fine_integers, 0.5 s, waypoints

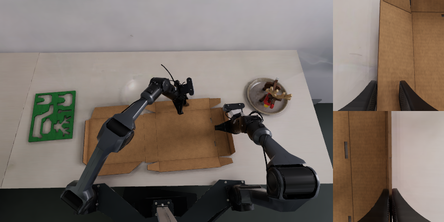R 282 -300 58, 25 1 -97, 6 -100 0, 2. L 421 -115 32, 4 -54 -84, -100 -6 -1, 25. Camera 7 -11 956, 37 -1 -93, -2 -100 0
28170,-30005,5784,-31114,-919,-3915,241,42144,-11494,3229,19625,-18507,5794,2511

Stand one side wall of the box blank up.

28265,-30003,5794,-31061,-554,-4015,0,39867,-11923,4229,19497,-18602,5677,0
